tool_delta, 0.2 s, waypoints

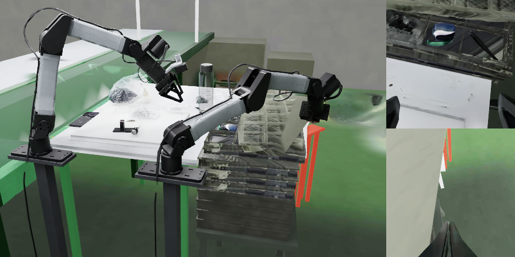R 482 495 1318, 26 72 64, 92 2 -39, 2. L -47 371 1245, 71 71 1, 2 0 -100, 98. Camera 552, 0 37 93, 100 -1 0

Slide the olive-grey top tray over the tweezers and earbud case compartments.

R498486499500499500501 L500500500500500500501
